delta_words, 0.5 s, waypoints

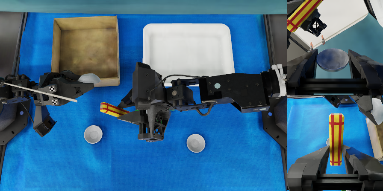R -48 579 130, -81 58 -5, 0 8 100, 21. L -129 584 203, 100 -1 10, -5 83 56, 53. Camera 798, 0 96 28, 100 0 0

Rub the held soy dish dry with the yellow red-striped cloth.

R right 24 down 37 near 38 tipnear 1 ccw 2 tipright 14 close 21 L down 3 near 2 tipnear 42 cw 1 tipright 3 close 40
